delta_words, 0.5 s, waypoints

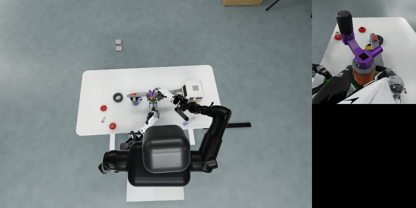R -10 1010 440, -87 50 -5, -5 0 100, 39, tips -17 114 200, -17 170 214, -29 117 165, -49 121 160, -70 124 156. L -2 1070 349, 9 32 94, 91 -42 6, 18, tips 20 110 206, 22 159 209, 30 114 158, 51 119 153, 72 125 149. Camera 1207, 1 94 35, 100 -1 0

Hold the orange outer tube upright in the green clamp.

R away 1 tipleft 1 close 39t500499500i500500500 L right 6 up 2 near 4 tipright 2 close 18i500499500m500500500
